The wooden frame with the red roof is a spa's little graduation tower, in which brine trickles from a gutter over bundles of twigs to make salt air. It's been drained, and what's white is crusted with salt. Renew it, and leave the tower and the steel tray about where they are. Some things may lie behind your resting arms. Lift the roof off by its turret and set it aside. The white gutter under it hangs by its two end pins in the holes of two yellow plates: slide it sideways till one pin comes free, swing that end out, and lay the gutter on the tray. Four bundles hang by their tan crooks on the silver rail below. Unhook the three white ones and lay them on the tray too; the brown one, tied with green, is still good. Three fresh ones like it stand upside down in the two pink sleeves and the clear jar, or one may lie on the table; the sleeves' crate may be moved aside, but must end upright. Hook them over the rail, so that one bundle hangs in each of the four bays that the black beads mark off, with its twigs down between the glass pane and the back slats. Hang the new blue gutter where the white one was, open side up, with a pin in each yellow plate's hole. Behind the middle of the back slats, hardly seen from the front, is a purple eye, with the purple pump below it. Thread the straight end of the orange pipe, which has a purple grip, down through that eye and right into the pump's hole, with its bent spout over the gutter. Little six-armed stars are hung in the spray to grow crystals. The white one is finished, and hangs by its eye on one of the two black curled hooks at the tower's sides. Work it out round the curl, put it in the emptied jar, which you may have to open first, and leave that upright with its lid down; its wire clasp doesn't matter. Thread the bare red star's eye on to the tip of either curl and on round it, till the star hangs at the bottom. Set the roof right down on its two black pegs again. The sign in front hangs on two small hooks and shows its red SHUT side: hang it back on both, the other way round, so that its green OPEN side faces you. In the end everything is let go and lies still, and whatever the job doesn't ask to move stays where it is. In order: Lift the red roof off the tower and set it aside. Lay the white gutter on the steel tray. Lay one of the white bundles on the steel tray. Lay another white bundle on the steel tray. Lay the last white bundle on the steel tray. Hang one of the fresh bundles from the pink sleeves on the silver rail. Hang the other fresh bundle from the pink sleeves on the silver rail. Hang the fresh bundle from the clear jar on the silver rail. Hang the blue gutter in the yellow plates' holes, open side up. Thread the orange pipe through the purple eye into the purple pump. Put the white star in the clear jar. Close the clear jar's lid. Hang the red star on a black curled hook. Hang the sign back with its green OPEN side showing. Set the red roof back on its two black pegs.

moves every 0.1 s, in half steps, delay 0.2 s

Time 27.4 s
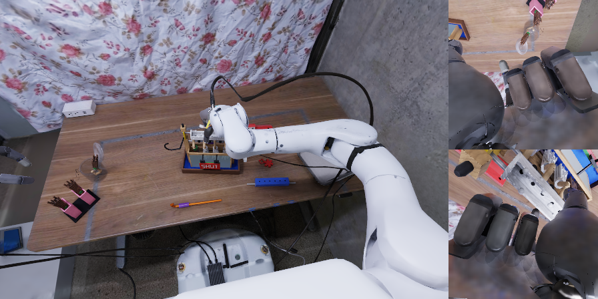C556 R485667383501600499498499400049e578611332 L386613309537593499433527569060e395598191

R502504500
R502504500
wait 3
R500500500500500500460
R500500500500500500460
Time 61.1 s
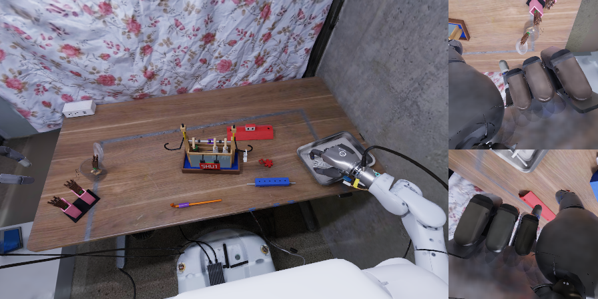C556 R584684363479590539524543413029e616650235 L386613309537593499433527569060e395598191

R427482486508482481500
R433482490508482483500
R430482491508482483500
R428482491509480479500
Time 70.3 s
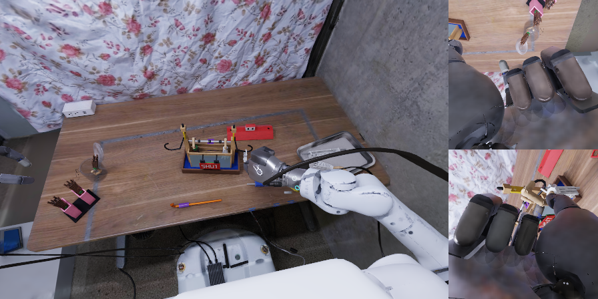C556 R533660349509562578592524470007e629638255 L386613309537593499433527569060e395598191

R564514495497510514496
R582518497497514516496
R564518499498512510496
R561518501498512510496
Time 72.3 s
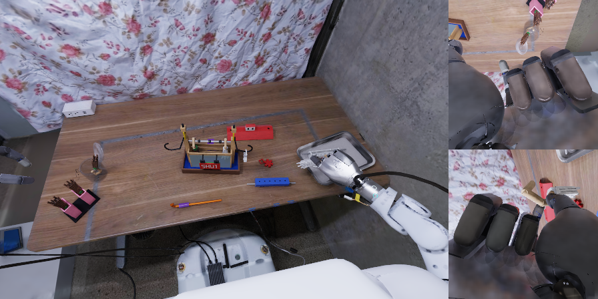C556 R590673359506570571552559438007e617642218 L386613309537593499433527569060e395598191

R557514529501514516496
R570522534498516518496
R544512524499510512496
R544510524499512512496
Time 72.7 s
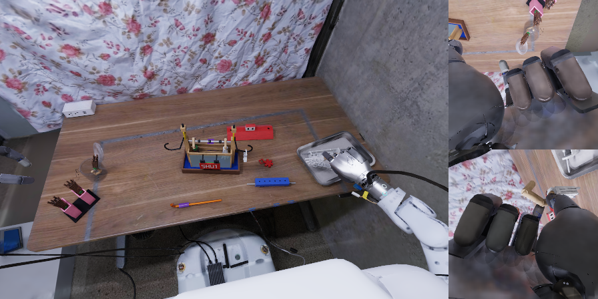C556 R601676364504571571540564434007e617644221 L386613309537593499433527569060e395598191

R552512532500514518496
R566518537500516520496
R542512525499510512496
R540512525499512512496
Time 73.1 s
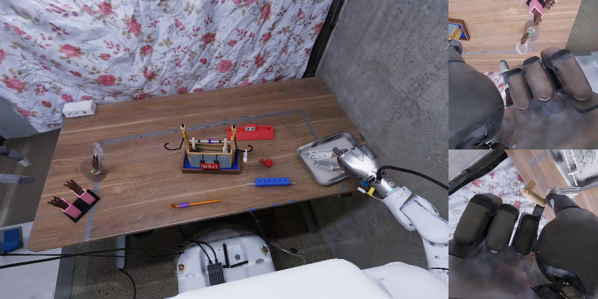C556 R611678369502571570526567431007e616647226 L386613309537593499433527569059e395598191

R550514533498514518496
R565520539498518520496
R542512525500510510496
R537512526499510512496
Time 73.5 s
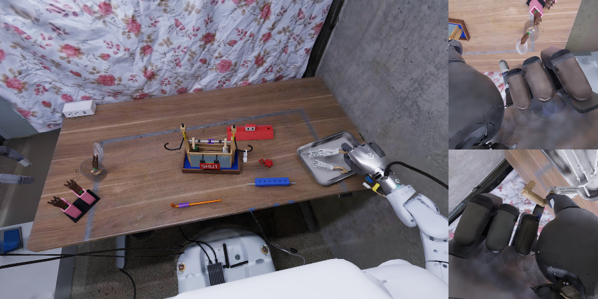C556 R620681375501572569512569429007e616649232 L386613309537593499433527569059e395598191

R550514535500514518496
R563520540500516520496
R538512525499510512496e506500528
R537510526499510512496
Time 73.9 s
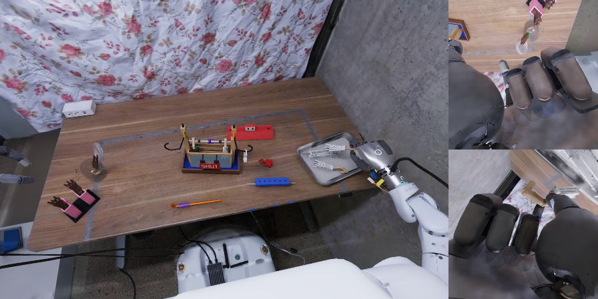C556 R630684381499572569498569428007e616651239 L386613309537593499433527569059e395598191

R548516533499514516496
R563522540498518520496
R537510526499510512496
R537512526499510512496
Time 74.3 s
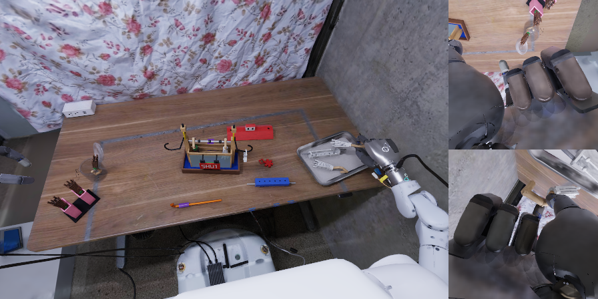C556 R639687387497572569484568428007e617652247 L386613309537593499433527569059e395598191

R548516535499514516496
R559520539498516518496
R537510526499510512496
R515524514501504506496
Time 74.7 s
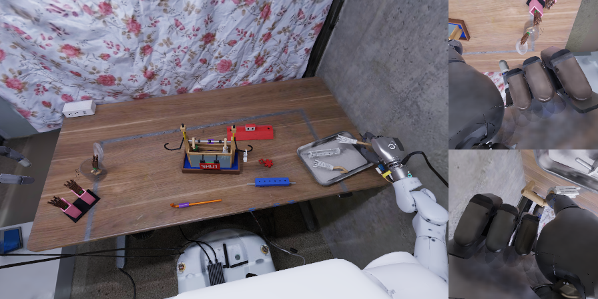C556 R648690393495572569471565430007e617652255 L386613309537593499433527569059e395598191

R505540507
R503548503
R503536503
R503522503500502502496
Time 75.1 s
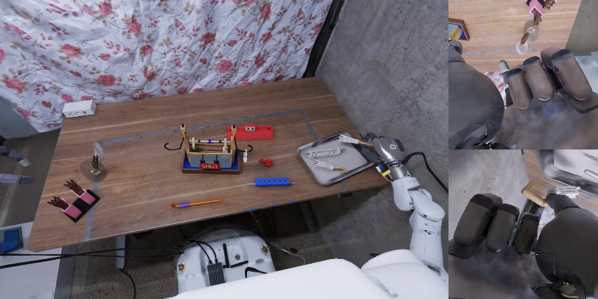C556 R650696395495572569468564431007e617651261 L386613309537593499433527569059e395598191

R502520502
R500518502
R500520500
R502516500
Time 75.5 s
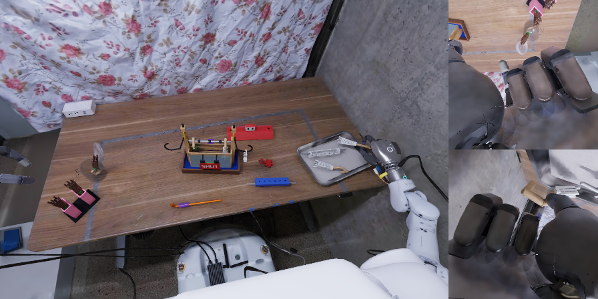C556 R650700395494572569467564431007e617651264 L386613309537593499433527569059e395598191

R502516500
R500516500
R500516498
R500514498
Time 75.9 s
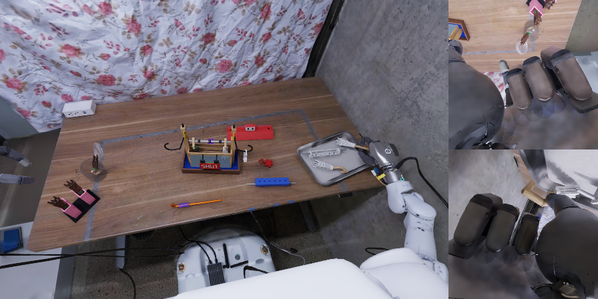C556 R650702396494571570467565431007e617651266 L386613309537593499433527569059e395598191

R501514496
R501512496
R499512496
R499512496
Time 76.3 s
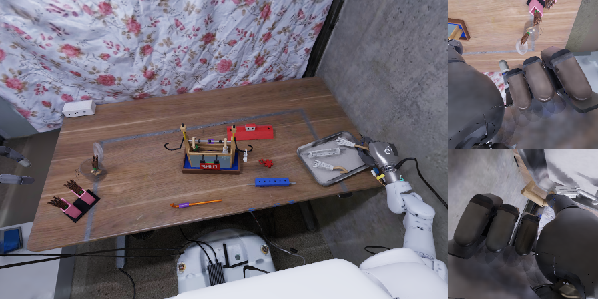C556 R651702396494571570467565432007e616651267 L386613309537593499433527569059e395598191

R499512496
R501512496
R501510496
R499510496498500500514
R499510496498500500511
R499510496498500500506
R500504498
R502504498
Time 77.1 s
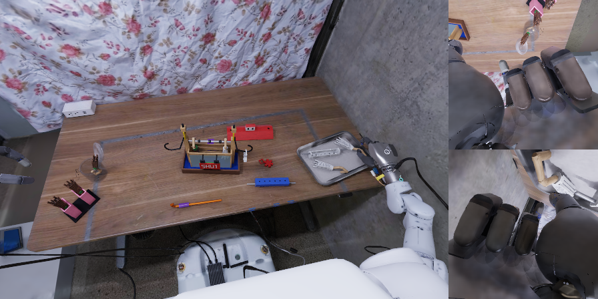C556 R650703396494572570467565431013e616651267 L386613309537593499433527569059e395598191

hold
R500500498500500500515
R500496500500500500515
R500496502500500500507
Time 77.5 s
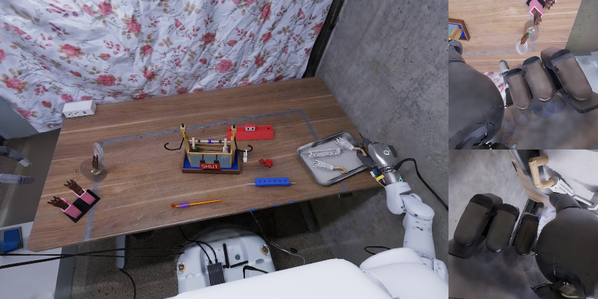C556 R651704395495572569467564431020e616651267 L386613309537593499433527569059e395598191

hold
hold
hold
R503464486
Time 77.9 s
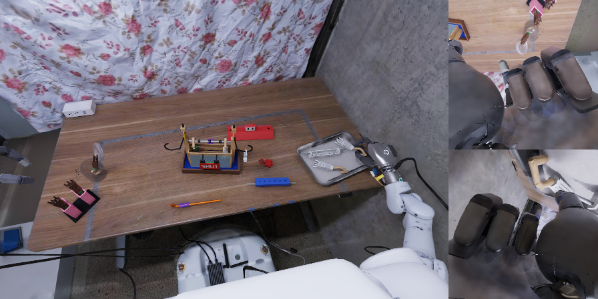C556 R650704395494572569467564430027e617651264 L386613309537593499433527569059e395598191

R504432472
R482438461500494490500
R459462454498488481500
R452480459498486483500
R449484460498486483500
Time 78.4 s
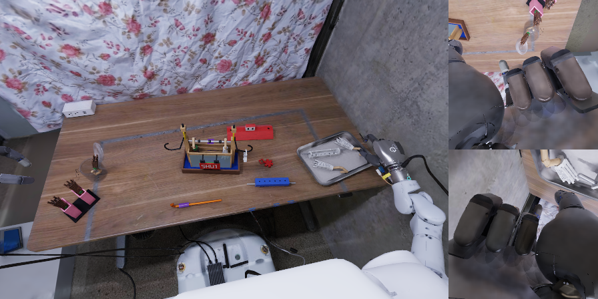C556 R646693390496573568473565429027e617652254 L386613309537593499433527569059e395598191

R443488459496484481500
R439490458496484481500
R441492461496486479500
R439492460496484479500e510480445
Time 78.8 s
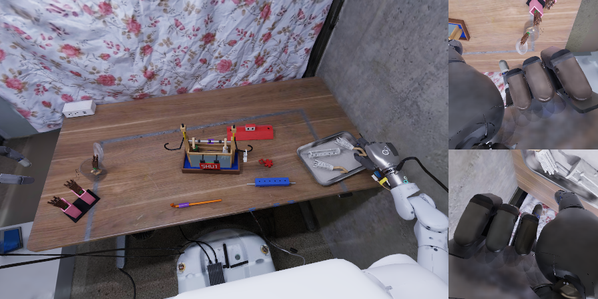C556 R635690382498575566489566426027e617651243 L386613309537593499433527569059e395598191

R439490460498484481500e513476448
R435492459496484479500
R431494459496482479500
R435492461496484481500
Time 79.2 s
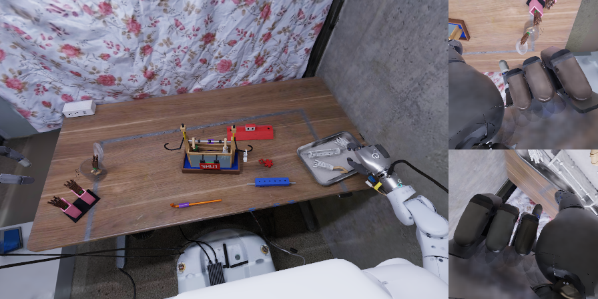C556 R624688375503576565506565424027e618648233 L386613309537593499433527569059e395598191

R436492464496484481500
R434488463496484481500
R436488466496484481500
R434488465496484481500
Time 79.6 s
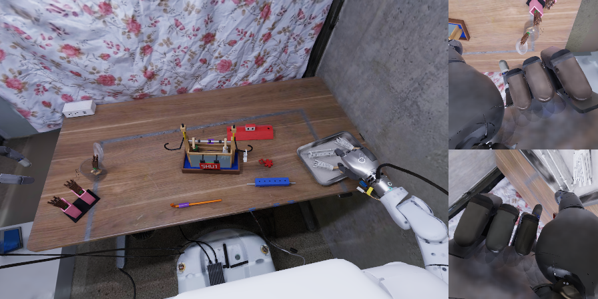C556 R611686368506577563524560424027e618645226 L386613309537593499433527569059e395598191

R431488467498484479500
R429488468498484479500
R427490470496484483496
R424490471496482483500e516476491
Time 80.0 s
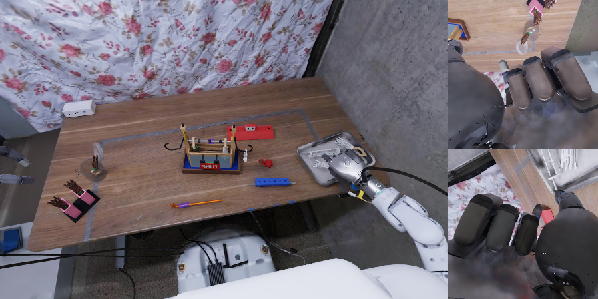C556 R598684362512577563540554426027e620641221 L386613309537593499433527569059e395598191

R424490471496482481500
R451494481499488487500
R448494485498490489500
R438494483498488483500
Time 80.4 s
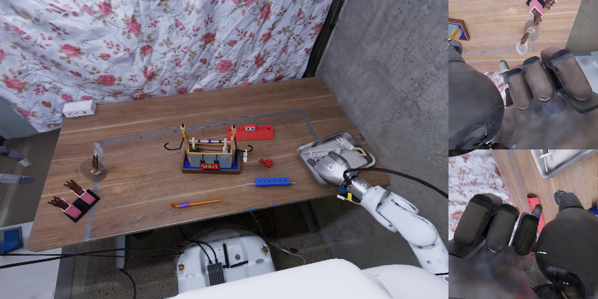C556 R586682358514577563553547430025e622638220 L386613309537593499433527569059e395598191

R418488480498482483500
R444492486498488489500
R447494491498490489500
R436492492497488485500
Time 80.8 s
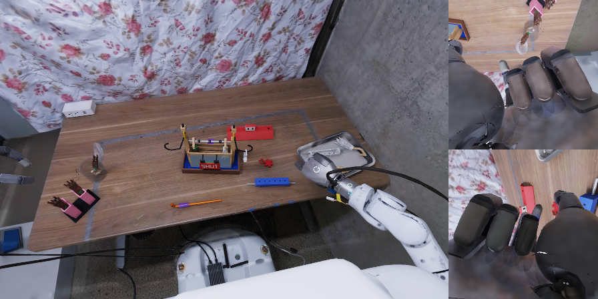C556 R575681355517576562563540433025e624637223 L386613309537593499433527569059e395598191

R416486490498482483500
R442488494500488490500
R443488498500488492500
R434492500499488487500
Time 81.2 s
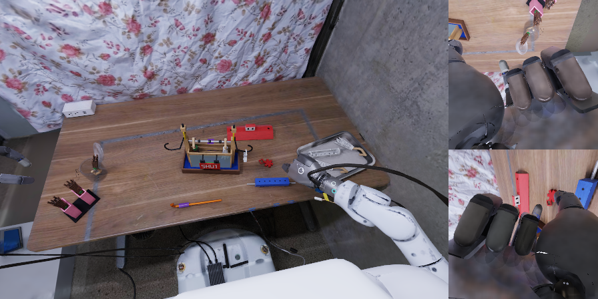C556 R564679353520576562571532437025e626638229 L386613309537593499433527569059e395598191

R416486500499484485500
R441490499500490492500
R444488504502490492500
R435492506499490487500
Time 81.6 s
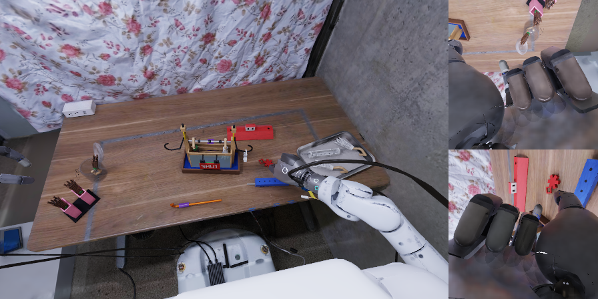C556 R552678353523575562577525442025e627639241 L386613309537593499433527569059e395598191

R416486509499486487500
R441486508502488492500
R442486512504490493500
R435492515500490490500
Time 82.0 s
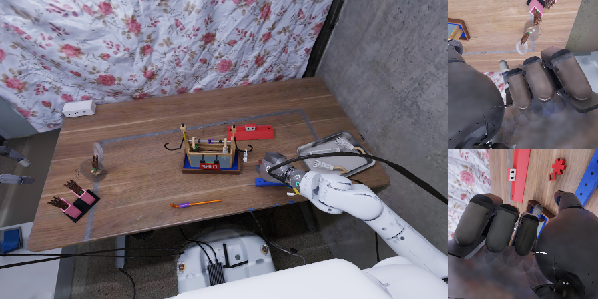C556 R541677354525574562582518446025e627641256 L386613309537593499433527569059e395598191

R419488515498488489500
R448488515502492492500
R445488519501492494500
R438494521500492492500
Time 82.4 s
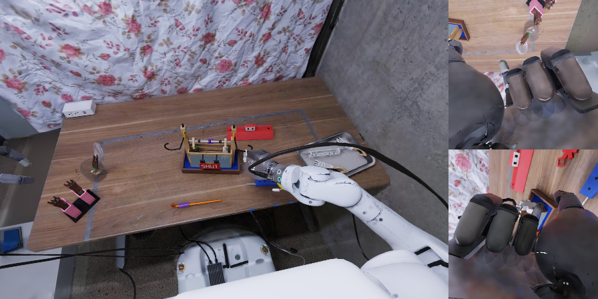C556 R529676356526573563586512451025e621644272 L386613309537593499433527569059e395598191

R423490526500490492500
R447490517501492494500
R448490524501494496500e458502561
R442496531499494494500e446500570
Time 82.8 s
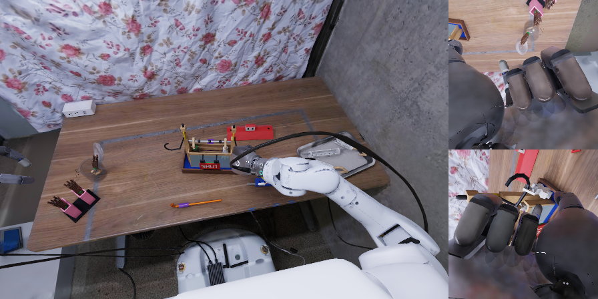C556 R518675360527572564589507455025e612647285 L386613309537593499433527569059e395598191

R433492535499494494500
R452492524501494496500
R461494520
R465498521501498496500
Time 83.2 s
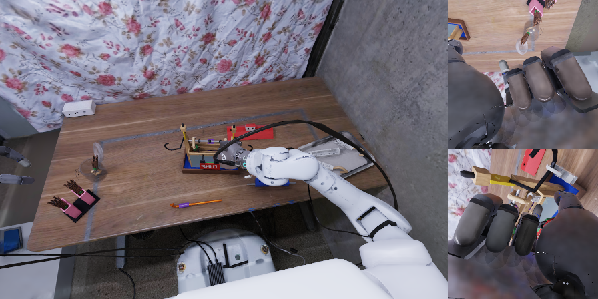C556 R508675365528571564590503457025e603648296 L386613309537593499433527569059e395598191

R467498520499498496500e471488539
R472496516e481484533
R481496514500498498500
R483498511
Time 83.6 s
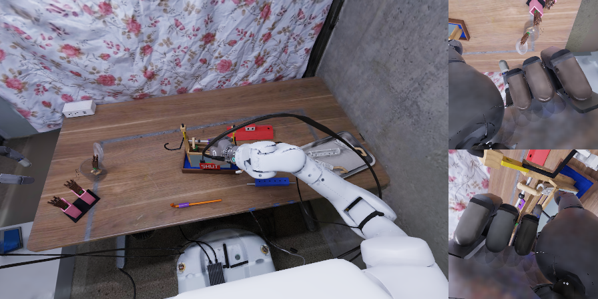C556 R502674368529571564591501458025e597647301 L386613309537593499433527569059e395598191

R486500509500498498500
R486500509
R488500510
R488498510500498498500e493484521
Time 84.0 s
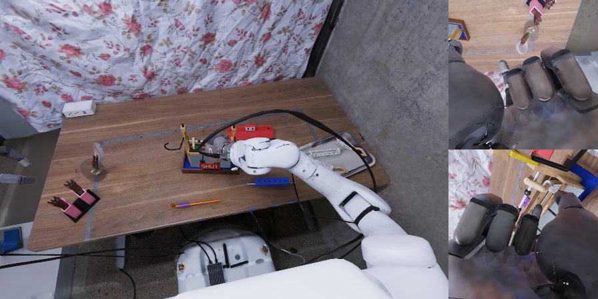C556 R499674370529571565591500459025e595646305 L386613309537593499433527569059e395598191

R492500507e500482518
R497498505
hold
hold
